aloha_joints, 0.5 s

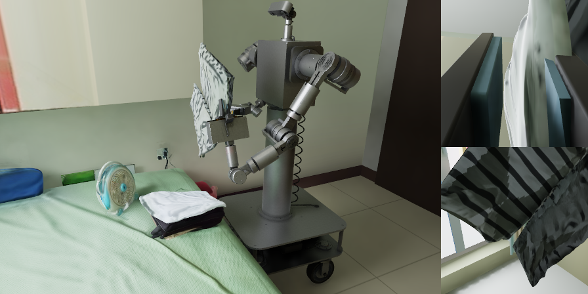R joints 52 -86 71 101 -43 37 32, 215 -218 490, 75 65 8, -66 75 3, 82. L joints -118 -98 79 -36 -147 112 99, 419 260 657, 5 -31 95, -100 -1 5, 11. Camera 855 1408 923, -33 -88 -34, -94 35 0
[-2.053, -1.715, 1.385, -0.631, -2.569, 1.957, 1.726, 0.14, 0.901, -1.493, 1.245, 1.763, -0.755, 0.640, 0.556, 0.99]

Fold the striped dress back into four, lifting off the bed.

[-2.098, -1.687, 1.402, -0.464, -2.605, 2.003, 1.568, 0.00, 0.901, -1.493, 1.245, 1.763, -0.755, 0.640, 0.556, 1.00]
